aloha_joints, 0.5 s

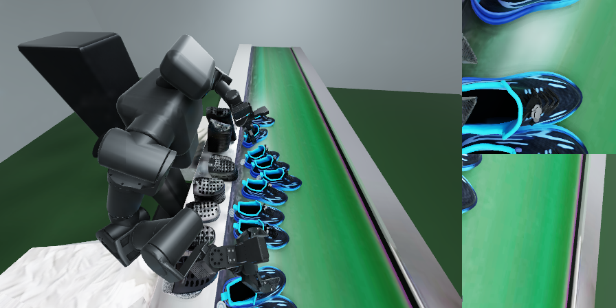R joints 25 -11 -32 -155 -3 72 43, 370 -328 209, 77 23 -59, 26 -96 -4, 108. L joints 8 69 -21 -148 120 6 89, 287 260 153, 33 16 -93, 43 -90 0, 34. Camera 242 -412 782, -9 65 -75, 99 13 0
[0.133, 1.207, -0.360, -2.591, 2.101, 0.109, 1.562, 0.31, 0.440, -0.196, -0.551, -2.698, -0.058, 1.259, 0.744, 1.00]

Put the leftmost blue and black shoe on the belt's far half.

[0.060, 1.087, -0.554, -2.391, 1.939, 0.129, 1.458, 0.31, 0.440, -0.196, -0.551, -2.698, -0.058, 1.259, 0.744, 1.00]
